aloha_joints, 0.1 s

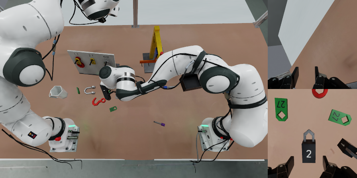R joints 40 53 42 -82 -41 112 -24, 248 120 66, 5 -12 -99, 90 43 0, 65. L joints -32 25 -1 -85 50 112 -6, 704 284 347, 51 50 -70, -51 -49 -71, 38. Camera -53 19 935, 36 1 -93, -1 -100 -1
[-0.553, 0.436, -0.026, -1.476, 0.881, 1.959, -0.103, 0.42, 0.692, 0.923, 0.733, -1.425, -0.719, 1.962, -0.419, 0.73]

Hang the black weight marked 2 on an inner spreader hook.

[-0.553, 0.436, -0.026, -1.476, 0.881, 1.959, -0.103, 0.42, 0.701, 0.930, 0.730, -1.412, -0.720, 1.956, -0.411, 0.73]
